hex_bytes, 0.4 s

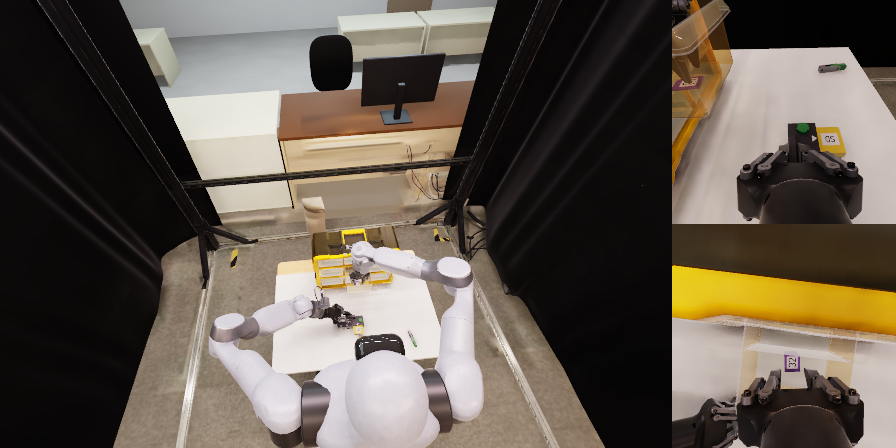R 72 1235 628, -1 100 5, 97 0 23, 34. L 39 1338 505, 76 65 8, 11 -1 -99, 13. Camera 1383, -2 78 63, 100 3 0

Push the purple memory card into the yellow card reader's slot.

7F58058747FF7CF8089EC800800800800800800FB7
